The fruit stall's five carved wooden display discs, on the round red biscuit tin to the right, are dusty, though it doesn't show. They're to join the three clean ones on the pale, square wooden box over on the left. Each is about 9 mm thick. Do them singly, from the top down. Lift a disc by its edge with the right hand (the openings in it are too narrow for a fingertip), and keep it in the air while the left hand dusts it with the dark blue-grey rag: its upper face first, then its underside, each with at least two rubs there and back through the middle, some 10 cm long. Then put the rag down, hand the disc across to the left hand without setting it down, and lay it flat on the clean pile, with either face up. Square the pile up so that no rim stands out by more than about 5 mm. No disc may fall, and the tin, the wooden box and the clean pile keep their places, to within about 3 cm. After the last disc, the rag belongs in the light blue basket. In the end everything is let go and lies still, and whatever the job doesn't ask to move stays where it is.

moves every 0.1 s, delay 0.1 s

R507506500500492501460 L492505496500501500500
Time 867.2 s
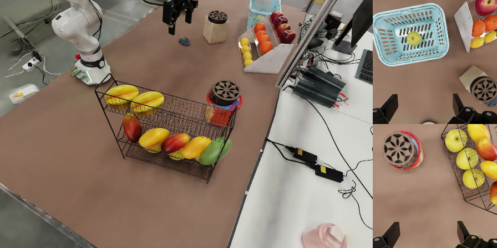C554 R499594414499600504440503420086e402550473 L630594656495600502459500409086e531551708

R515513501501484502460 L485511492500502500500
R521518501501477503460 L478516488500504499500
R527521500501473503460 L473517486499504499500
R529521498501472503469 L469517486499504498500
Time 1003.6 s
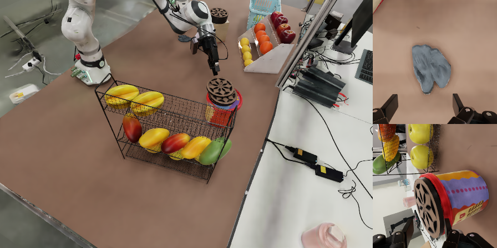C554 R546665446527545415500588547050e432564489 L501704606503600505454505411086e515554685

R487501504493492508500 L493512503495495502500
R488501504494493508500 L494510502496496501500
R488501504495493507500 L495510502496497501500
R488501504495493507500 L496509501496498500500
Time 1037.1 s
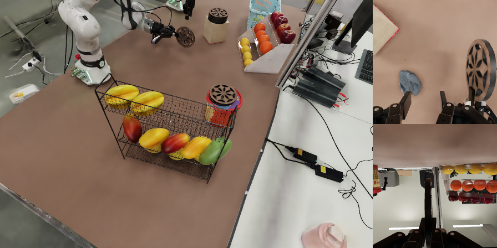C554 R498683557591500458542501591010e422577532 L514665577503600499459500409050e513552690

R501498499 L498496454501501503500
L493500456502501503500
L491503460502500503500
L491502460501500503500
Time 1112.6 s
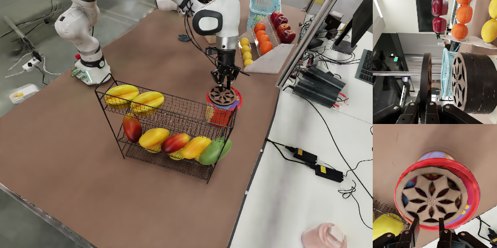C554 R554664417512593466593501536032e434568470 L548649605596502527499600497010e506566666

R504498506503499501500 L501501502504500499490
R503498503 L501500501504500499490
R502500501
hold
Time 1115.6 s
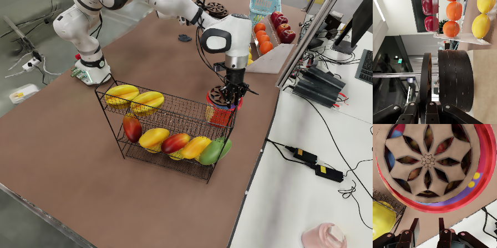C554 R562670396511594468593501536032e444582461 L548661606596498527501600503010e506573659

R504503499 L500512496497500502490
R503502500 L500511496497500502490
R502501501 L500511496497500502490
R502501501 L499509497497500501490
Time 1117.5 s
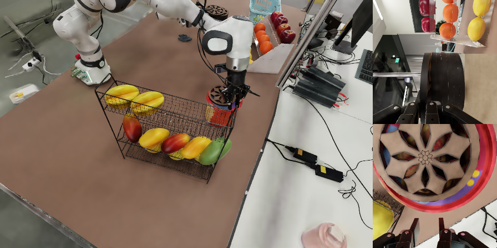C554 R563671396512594469593501536032e445584460 L548664605596500527500600500019e506575658

L500499501500500500513
hold
hold
hold
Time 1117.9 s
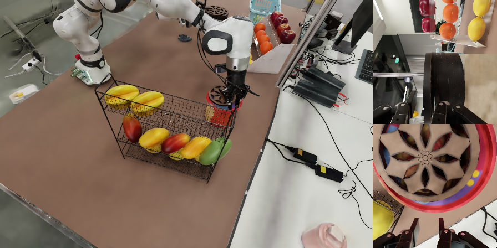C554 R563671396512594469593501536032e445584460 L548664605596500527500600500032e506574658

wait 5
R498505502 L489500499500500503500
R497510505 L479500496499500506500
R496512508 L471501494497500514500
R495513510 L468502491495500521500
R496510509 L475502491494499526500
R497506507 L484500493494499528500
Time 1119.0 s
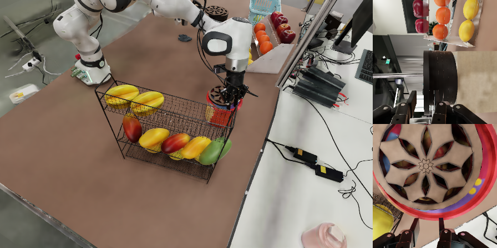C554 R562674399510595470593502537032e445584461 L539665603596514525486599496032e505571662

R498503504499501497500 L495500497496499521467
R498500501498501497500 L501500501498499513467
R498499500498502497500 L502503504500500507470
R498498500498502497500 L500507505501500505480
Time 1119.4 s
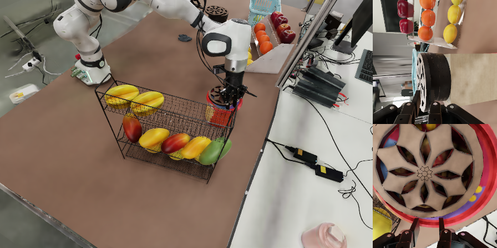C554 R562676400510595470592502538032e445583461 L538662601592530525472595490009e506565668

R498498500498502497500 L498508504502500504491
R497498499 L499507503501500503500
R497498499 L500504502
R498498498 L500503501
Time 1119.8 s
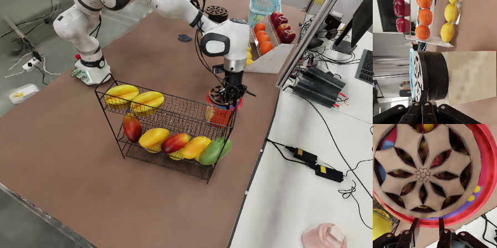C554 R561675400512594469593500536032e444582462 L538664603591532525469595491000e507564668

L500501500
hold
hold
R502501499
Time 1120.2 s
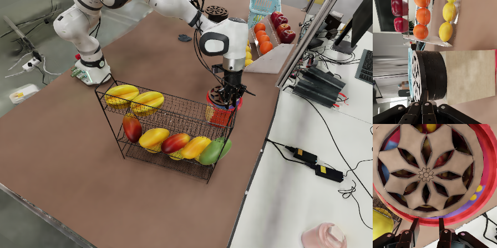C554 R561675400512594468593500536032e444581462 L538665603591533525469595491000e508564669

R502501500 L504501501498500508500
R501501500 L509503503496500516500
L516501505494500521500
R501501500 L522496508494500522500
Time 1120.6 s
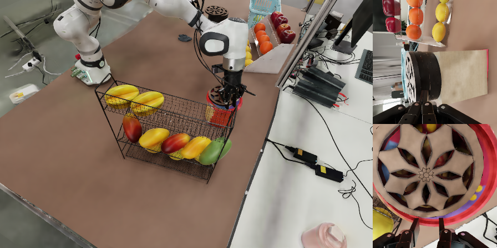C554 R561675400512594468593501536032e444581462 L539667602586545524457590489000e509561673

R500501503 L522493510495500515500
R499501506 L520493512497501507500
R497501509 L514496511
R496501511 L510501510
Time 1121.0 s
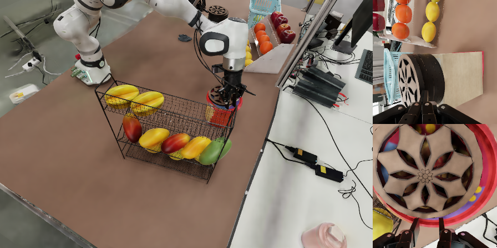C554 R561675401512594468593500536032e444581462 L546665604580556523446583485000e511556682

R494499512 L507502507
R492498512 L508501504
R491497513 L507500502
R491497513 L506499501
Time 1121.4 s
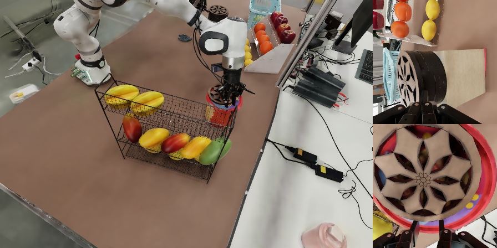C554 R560676404512594468593500536032e443580463 L547666606579557523445582485000e511555684

R491498513 L505498500
R491498513 L505498500
R491498512 L504498499
R491498512 L504498499
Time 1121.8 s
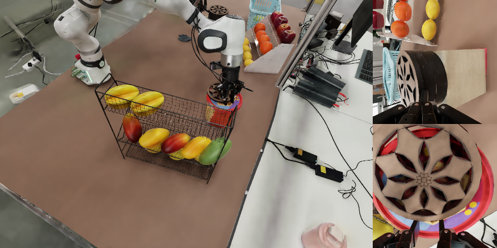C554 R559676407512594468593500536032e442578465 L547666606579557523445582485000e511555684

R492498510 L504499499
R493498509 L504499499
R494498506 L504499499
R495498504 L502499499
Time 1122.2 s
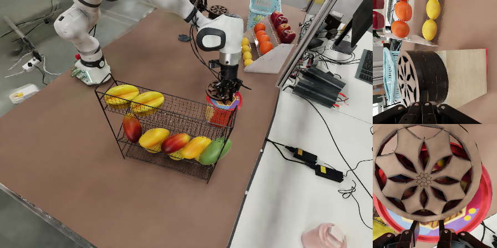C554 R558676410512594468593501536032e441576466 L548666606580556522446583485000e511555684

R496496501
R497495499
R497486502
R496480505
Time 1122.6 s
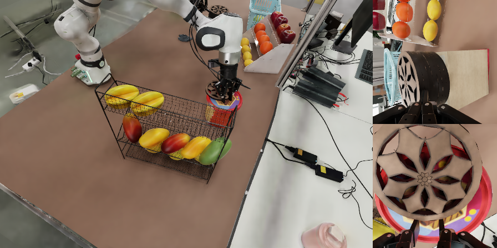C554 R558675410512594468593500536032e440575466 L548666606580556522446583485000e511554684

R495476507
R494480507
R491484509
R490489510501500503500
